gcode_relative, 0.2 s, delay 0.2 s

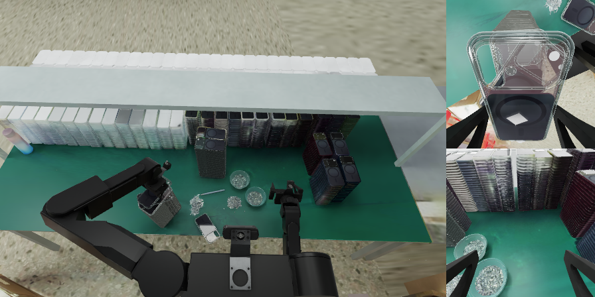R 439 -236 267, 93 -1 -37, -1 -100 -1, 99. L 369 347 327, -13 10 -99, -55 -84 -1, 74. Camera -108 48 1356, 57 0 -82, 2 -100 1

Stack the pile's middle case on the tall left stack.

T2 G91 G1 X-0.5 Y0.7 Z-1.4 A0.0 B0.0 C0.0 S55.1
